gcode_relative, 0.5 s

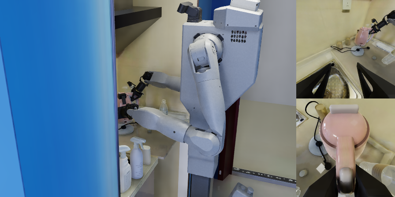R 635 -339 164, 48 41 -78, 65 -76 0, 24. L 475 172 280, 71 -59 -38, -64 -77 0, 69. Camera -316 1677 984, 35 -87 -34, -93 -38 0

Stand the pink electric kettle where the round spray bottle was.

T1 G91 G1 X-4.2 Y1.9 Z21.9 A0.1 B1.3 C0.2 S0.0
T2 G91 G1 X0.0 Y0.0 Z0.0 A0.0 B0.0 C0.0 S70.3
